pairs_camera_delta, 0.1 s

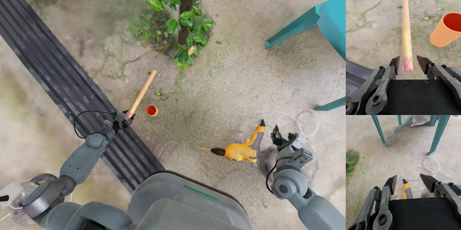R 482 66 900, 33 -54 77, 86 51 -1, 66. L -246 -12 1208, 40 -50 76, 87 47 -15, 47. Camera 1189, -12 -9 -99

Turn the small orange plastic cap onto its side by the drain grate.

R: grip=+1 | L: position x=+14 y=+3 z=-36 rotation rx=+4.1 ry=+1.7 rz=-0.6 grip=+40
